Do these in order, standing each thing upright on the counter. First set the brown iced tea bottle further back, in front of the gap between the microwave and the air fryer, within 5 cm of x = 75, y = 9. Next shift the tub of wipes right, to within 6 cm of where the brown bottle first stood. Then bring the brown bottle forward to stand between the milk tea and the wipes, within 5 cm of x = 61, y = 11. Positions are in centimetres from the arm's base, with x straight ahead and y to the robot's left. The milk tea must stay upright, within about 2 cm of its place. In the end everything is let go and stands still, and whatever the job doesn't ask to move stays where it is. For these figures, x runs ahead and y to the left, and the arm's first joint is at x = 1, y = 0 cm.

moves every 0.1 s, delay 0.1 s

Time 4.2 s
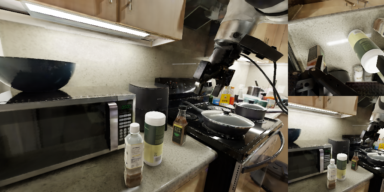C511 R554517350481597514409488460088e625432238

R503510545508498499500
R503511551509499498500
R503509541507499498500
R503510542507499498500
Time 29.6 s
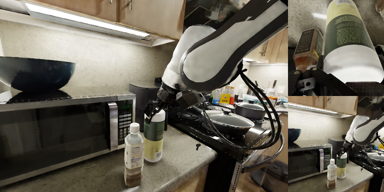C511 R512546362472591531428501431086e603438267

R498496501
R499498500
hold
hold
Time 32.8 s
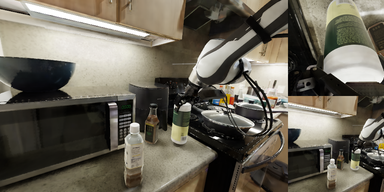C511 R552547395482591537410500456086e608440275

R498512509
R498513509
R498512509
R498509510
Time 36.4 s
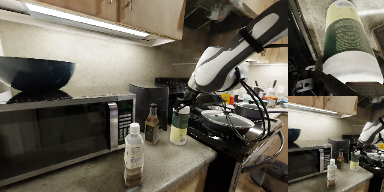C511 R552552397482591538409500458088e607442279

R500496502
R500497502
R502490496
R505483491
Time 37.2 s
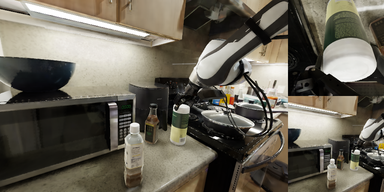C511 R552544396481589540410500457088e608440274

R477468472497494498500
R465481481497494498500
R462493491497494499500
R459499500497494499500
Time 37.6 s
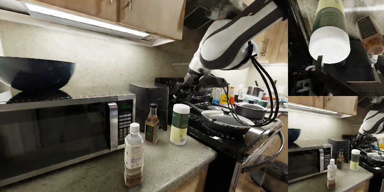C511 R545532389479590539412500453088e611437267

R457501506498494498500
R457502509498494498500
R459503509497495498500
R464503509497496498500
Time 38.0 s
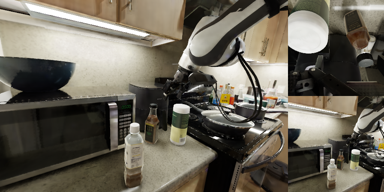C511 R533530389477590538415500447088e607438270

R469502509497496498500
R475502508498497499500
R479503506498498499500
R486504504498498498500
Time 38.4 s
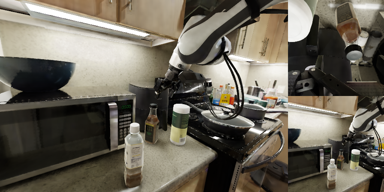C511 R524529391475590537417500444088e604440274

R488505503498498498500
R489504503498499498500
R489504502497499498500
R489504502497499498500
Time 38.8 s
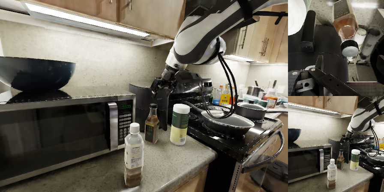C511 R520529392475590537418500443088e602442276

R489504502498498498500
R491504502
R494505501
R496505500
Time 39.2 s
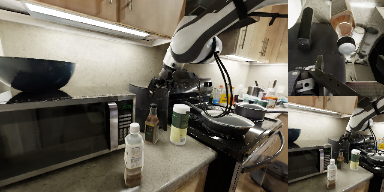C511 R518529392474590536419501442088e601442276

R498505500497500499500
R499505500497500499500
R499505499497500499500
R499506499497500499500
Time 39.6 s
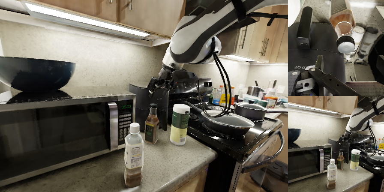C511 R517529392475590536419501441088e601443277

R498505500
R498503500
R498502500
hold
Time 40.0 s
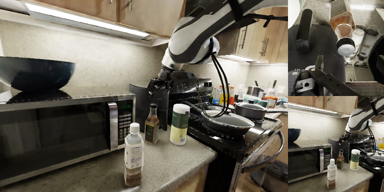C511 R517530392476591535419501441088e601443278

hold
hold
hold
hold
R499509502
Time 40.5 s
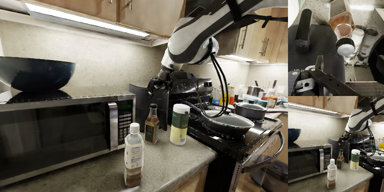C511 R517530392475591534419500442088e600444278

R497519506
R495526508
R493527511
R492524513
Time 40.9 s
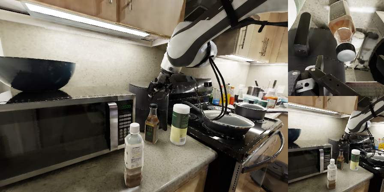C511 R517535392476592532419500442088e599445280

R492519513
R494511511503499501500
R494508510503499501500
R495506509503499501500
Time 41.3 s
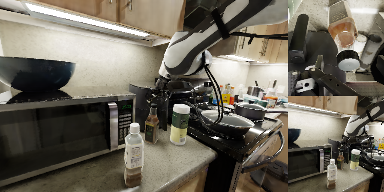C511 R515541394476592532419499442088e597447283

R495506509503499501500
R495508509503499501500
R495509509503499501500
R495508508503499501500
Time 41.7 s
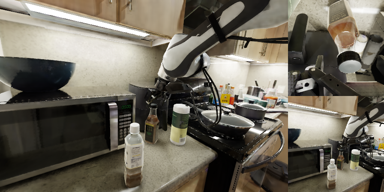C511 R514544396476592532419499442088e596449285

R496505508503499501500
R497502507503499500500
R497500506503499500500
R498500505503499500500
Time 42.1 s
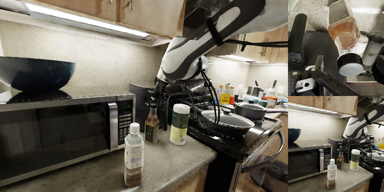C511 R514545396476592532419499442088e596450286

R498500504503499500500
R499500504503499500500
R499501503
R501501502
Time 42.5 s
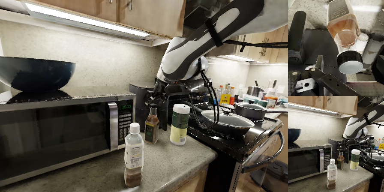C511 R513545397475591533419499442088e595450286

R502501501
R502500500
R502500500
hold
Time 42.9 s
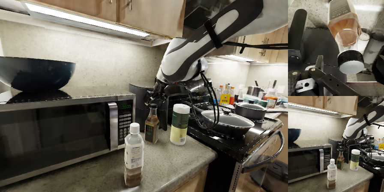C511 R513545398475591534419500441088e595450286

hold
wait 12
R501499499500500500460
R501499499500500500460
R501499499500500500460
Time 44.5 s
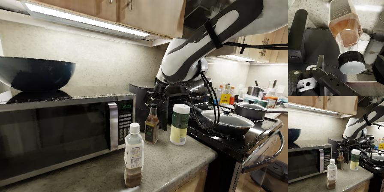C511 R513545398476591534419500441076e595450286

R501499499500500500460
R501499499500500500460
R500499499500500500460
R500499499500500500460
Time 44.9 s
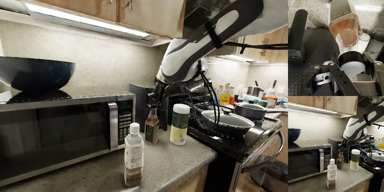C511 R513545398476591534419500441044e595450286

R500499499500500500460
R500499499500500500460
R500499500500500500460
hold
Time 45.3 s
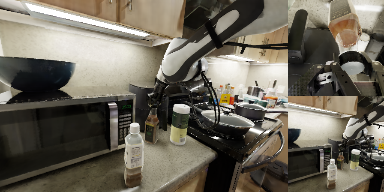C511 R513545397476591534419500441041e595450286

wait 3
R500493500
R500487500
R500482500
R500477500
R500479500
R500482500
R499486501
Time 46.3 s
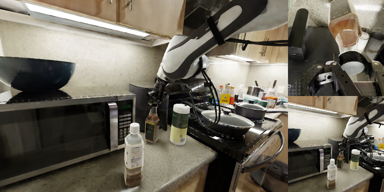C511 R514542397476591534419501441041e596449285

R499490501
R499491501
R499491501
R498491502
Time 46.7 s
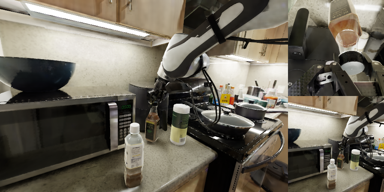C511 R514541397476591534419501441041e596449284

R498492502
R498495502
R498498502
R498501502
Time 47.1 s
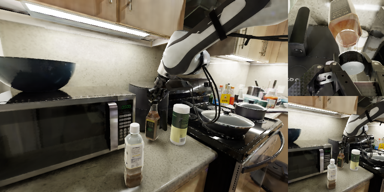C511 R514539397476591534419501441041e596448284

R498502501
R498502501
R501502493
R505502484
R510502470500499501490
R515501457500498501490
